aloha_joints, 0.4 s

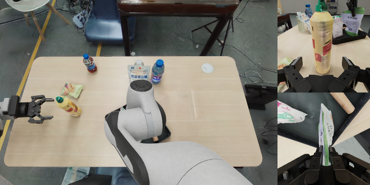R joints 15 -2 17 -142 17 124 1, 315 -1 159, -35 6 -94, -42 -90 9, 12. L joints 28 39 24 -112 -60 79 116, 423 442 120, 22 -92 -31, -97 -23 0, 85. Camera 223 -32 895, 38 3 -92, 8 -100 -1
[0.482, 0.672, 0.422, -1.962, -1.039, 1.378, 2.026, 1.00, 0.263, -0.029, 0.296, -2.477, 0.297, 2.159, 0.018, 0.14]

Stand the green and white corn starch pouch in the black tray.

[0.482, 0.672, 0.422, -1.962, -1.039, 1.378, 2.026, 1.00, 0.262, -0.021, 0.292, -2.471, 0.292, 2.147, 0.020, 0.54]
